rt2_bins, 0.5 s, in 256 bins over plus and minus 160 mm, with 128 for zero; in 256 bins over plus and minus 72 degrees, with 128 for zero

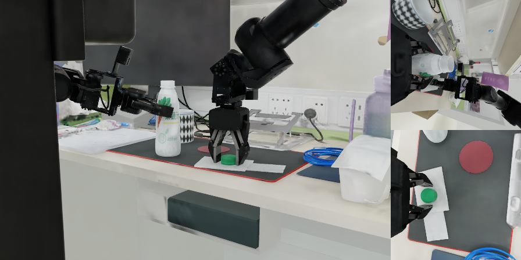R 230 -177 19, 0 0 -100, 14 -99 0, 51. L 234 4 120, 55 -79 -25, -82 -57 -1, 57. Camera -600 -714 267, 78 60 -18, 61 -80 0

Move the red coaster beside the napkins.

0 130 131 149 128 128 128 116 128 128 128 128 128 128 215
